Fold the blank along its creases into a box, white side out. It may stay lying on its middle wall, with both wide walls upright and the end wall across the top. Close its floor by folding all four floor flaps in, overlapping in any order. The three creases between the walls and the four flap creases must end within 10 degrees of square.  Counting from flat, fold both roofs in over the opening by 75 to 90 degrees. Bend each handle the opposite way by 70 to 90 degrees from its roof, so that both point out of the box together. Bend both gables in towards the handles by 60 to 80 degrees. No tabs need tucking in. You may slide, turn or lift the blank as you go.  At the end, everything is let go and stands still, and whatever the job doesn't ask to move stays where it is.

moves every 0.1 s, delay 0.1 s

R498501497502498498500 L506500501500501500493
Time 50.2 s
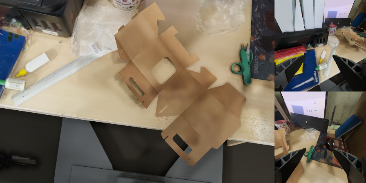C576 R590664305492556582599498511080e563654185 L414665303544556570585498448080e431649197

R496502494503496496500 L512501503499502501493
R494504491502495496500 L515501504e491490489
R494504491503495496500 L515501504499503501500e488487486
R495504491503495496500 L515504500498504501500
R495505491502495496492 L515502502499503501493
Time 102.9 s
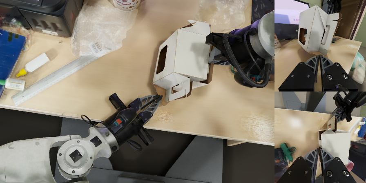C576 R542669311463592508409462517002e605563254 L515691294575526560562500422000e399636242

L501493502
L502493503
L502492503
L502493503
L501496502
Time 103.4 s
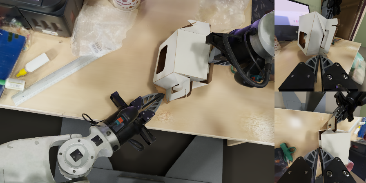C576 R542669311463592508409462517002e605563254 L516689294575526560562500422000e399635242

L501496503
L501495503
L501495504
L501495504
L501495503
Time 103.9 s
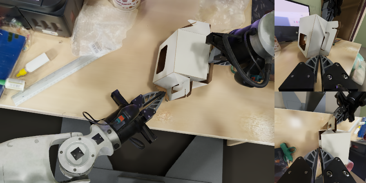C576 R542669311463592508409462517002e605563254 L517687295575526560562500422000e399635243

L501496503
L501497503
L501497504
L502496504
L502495504
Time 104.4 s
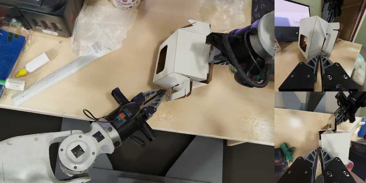C576 R542669311463592508409462517002e605563254 L517686296575526560563500422000e399635243

L502495504
L502496504
L502497503
L501498502
L500498501
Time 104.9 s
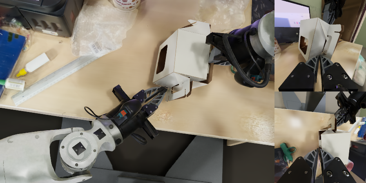C576 R542669311463592508409462517002e605563254 L518685297575526560562500422000e399635244

L500498501
L500498501
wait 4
L496499497
L492497493
L489497490
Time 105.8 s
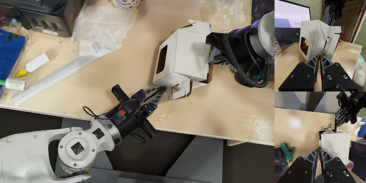C576 R542669311463592508409462517002e605563254 L516684297575525561563500422000e398633243

L490497488
L490498488
R501500502500492500499 L492504490499508501500
R503501504500484500499 L493510491499516502500
R504501507501483499499 L491512497500518504500
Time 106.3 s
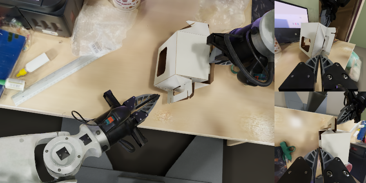C576 R543668311462592503408462506002e605564256 L512684291582526550552500415000e394627243

R504502505500483499499 L491512498500518504500
R503502505500483500499 L491510499500518503500
R504503505500483500499 L491511499500518504500
R503502504499482500499 L491511500500517504500
R503502505499482500499e488503514 L491511500500517503500e503503505
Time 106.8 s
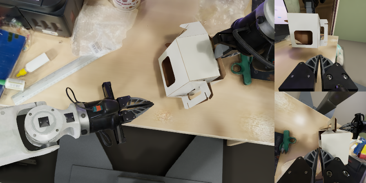C576 R545668314463593491411462474002e603567260 L508690288593532518519500402000e391622247

R500503504500483500499e484499515 L494507502500509502500e503504501
R499502502500482499499 L498503504
R496502501500482499499
R496503501500483500499e479495516
R496502500499482500499e472489517
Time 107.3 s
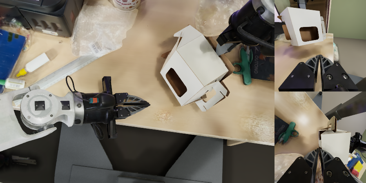C576 R545669314467592479424461448002e596568267 L507691289593534511511501401000e392622248

R498499504501481498499
R495499504501481499499
R496501502500481499499e470491514
R495502499500481499499e470491512
R494500498501481499499
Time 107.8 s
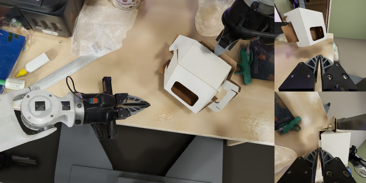C576 R544669315475592470444461427002e585565274 L507692288593534511511501401000e392622248

R492500497501481500499
R493500496500482499499
R494500496500486499499 L501502502500503500500
R496501497500491500499 L502504504500506501500
R497501498500493500499 L502503508500505501500
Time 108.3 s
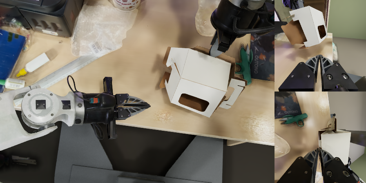C576 R542669313486593465468462413002e577563277 L507693288594535506506500400000e393623249

R497501499500494500499 L502502508500504500500
R497501498500494500499 L502502506500504500500
R497501498500495500499 L502502506501504500500
R497501498500496500499 L502501505501503500500
R497500498500496500499 L502501505500503501500
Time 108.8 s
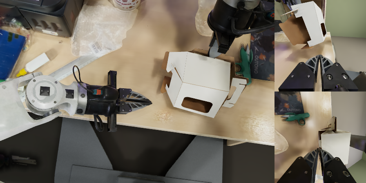C576 R541669313489593464476463410002e575563278 L508695291594535499499500400000e396626252

R497500498499496500499 L501501504500503501500
R497500499500496500499 L501500505500503500500
R498501500500496500499 L501501504500503500500
R497501499500496500499 L502501504501503500500
R497501499500496500499 L502501503
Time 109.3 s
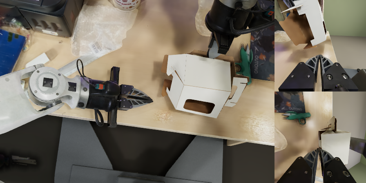C576 R541669312492593463481462409002e573563279 L509696292593536494493500400000e398628255

R497500498500496500499 L502501503500503500500
R497500498500496500499 L501501502500504500500
R497500498500496501499 L501501504500503500500
R497500499500496501499 L501502503500503501500
R498500499500497500499e492497501 L502502503
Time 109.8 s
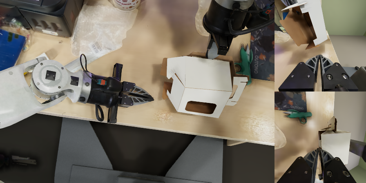C576 R540669312494593463487462408002e572562279 L510697293592537489488500401000e400629257

R498500499e492497501 L501501502500502500500
hold
hold
hold
hold
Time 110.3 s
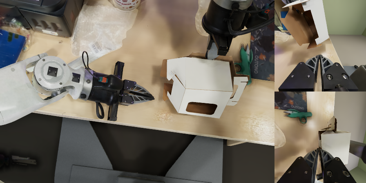C576 R539669311494593463489462408002e570562279 L510697294592537487486500401000e401630258

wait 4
L506500500
L512500499
L515500498
L515499498
L515499498
L510494501
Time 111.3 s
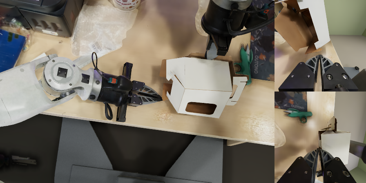C576 R539669311494593463489462408002e570562279 L517697293592537487487500401000e403632259

L504488503
L501485505
L501485506
L501486505
L503486505
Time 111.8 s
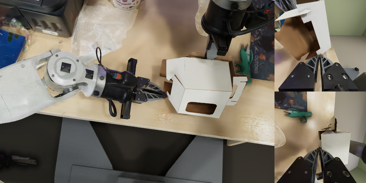C576 R540669311494593463489462408002e570562279 L518691295592537487486500401000e403631260

L506487504
L507487504e501503499
L509489503e503505499
L512490502
L510493501
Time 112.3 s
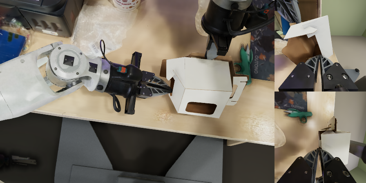C576 R540669311494593463489462408002e570562279 L522686296592537487486499401000e404631261

L511494501
L513496500
L511496500
L499499500
L489500500
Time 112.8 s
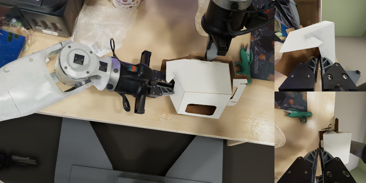C576 R540669311494593463489462408002e570562279 L526684296592537487486500401000e405632261

L485501500
L486501500
L490501500
R499503497503499500499 L489501500
R499505495506499499499e503489494 L487500500
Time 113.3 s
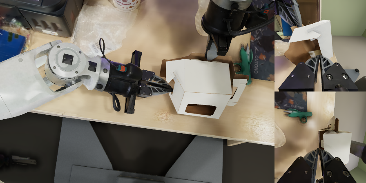C576 R539670311495594465489465407002e571561279 L520684296592537487486500401000e402630260

R500504492507500499499e505488492 L485501500
R501504493507501499499 L485501500
R501502494505501500499 L489501500
R500502495504500500499 L493503496e497501491
R500503496505500500499 L495506490e497502490
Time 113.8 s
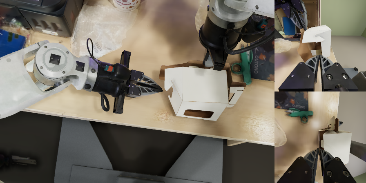C576 R539672308497597475489474404002e573557276 L514685296592537487486500401000e399628258

R499503495505500500499 L496507487
R500503494505501499499 L496506487
R500503494506501499499 L496507486
R500503494505500500499 L497507487
R499502493506500500499 L498504492
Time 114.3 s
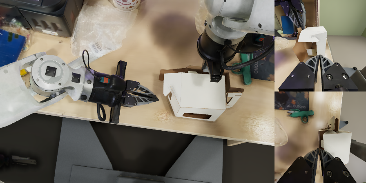C576 R539675306498599485488485402002e576555274 L512688290592537488486500401000e398628254

R499502492508500499499 L499501497
R499501493505500500499 L506500499
R500501496 L512500499
R500501498 L515499498
R500501498 L515500499
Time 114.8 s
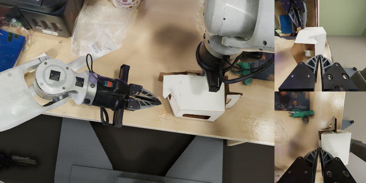C576 R538675304499600493488493401002e578553271 L515689289592537487487500401000e399629255

R500501498 L514500499
L513499502
L512499506
L512500508
L512501505e509510501
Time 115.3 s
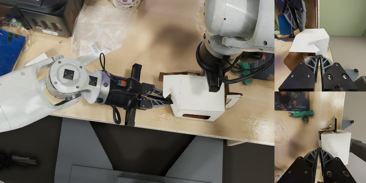C576 R538675304499600493488493401002e579553271 L522688290592537487486500401000e402633256

L512500502e508510499
L501499502
L489498502
L484499503
L486498502
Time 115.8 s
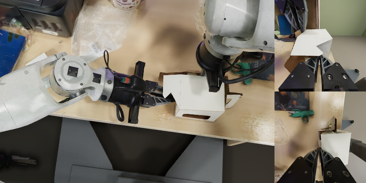C576 R538675304499600493488493401002e579553271 L521688291592537487486500401000e403633256

L486497502
L485497501
L485497501
L486498501
L491493501
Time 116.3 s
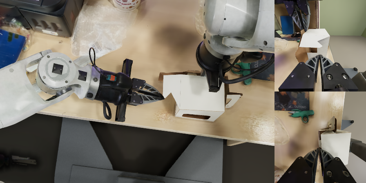C576 R538675304499600493488493401002e579553271 L514687292592537487486500401000e399630255

L496488501
L498484500
L498484501
L499490501
L499490501
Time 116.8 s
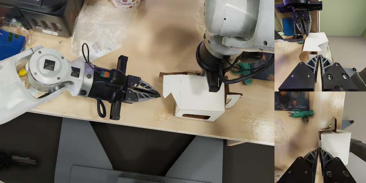C576 R538675304499600493488493401002e579553271 L513681292592537487486500401000e396626254

L498487501
L498484501e496496495
L498484501e496497494
L498490500
L505497499
